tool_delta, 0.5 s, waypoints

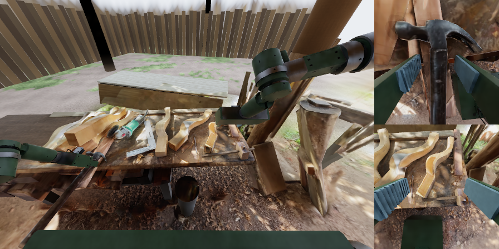R 182 333 402, 0 80 60, 100 0 0, 86. L -462 502 316, 5 91 41, 99 1 -14, 55. Base. Head 0 40. Camera 544, 0 64 77, 100 0 0

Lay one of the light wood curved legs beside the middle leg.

R516469528495498509500 L507503464499495499501 B500500500 E500500
